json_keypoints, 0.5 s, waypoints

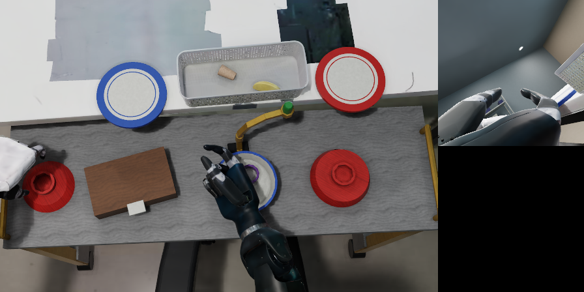R 434 33 69, 53 64 56, 80 -14 -59, 26, tips -3 93 168, -4 143 177, -13 98 123, -34 102 116, -48 104 110. L 424 370 -7, -6 3 -100, 86 -50 -7, 66, tips 1 107 135, 1 197 135, 10 127 91, 27 127 89, 49 130 87. Camera 172 20 1004, 28 -1 -96, -4 -100 0
{"right": {"points": [371.4, -43.9, 2.5, 416.2, 36.7, 82.6, 452.7, 30.1, 55.7], "thumb": [-3.1, 92.8, 168.3], "index": [-3.8, 143.0, 177.4], "middle": [-13.3, 97.9, 123.1], "ring": [-33.6, 101.5, 116.1], "little": [-48.0, 103.6, 109.9]}, "left": {"points": [431.2, 366.4, 112.9, 461.0, 348.4, -9.7, 387.0, 391.2, -4.0], "thumb": [0.8, 106.7, 135.4], "index": [1.1, 196.7, 134.5], "middle": [9.7, 127.0, 90.7], "ring": [27.3, 127.2, 89.3], "little": [48.8, 130.0, 87.0]}}

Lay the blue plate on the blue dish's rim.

{"right": {"points": [367.1, -4.7, -3.9, 428.2, 62.8, 78.4, 462.3, 58.9, 40.1], "thumb": [-3.1, 93.4, 168.1], "index": [-3.8, 142.8, 177.3]}, "left": {"points": [431.2, 366.4, 112.8, 462.6, 347.3, -9.9, 385.2, 392.1, -4.0], "thumb": [0.8, 107.0, 135.4], "index": [1.1, 195.9, 134.8]}}
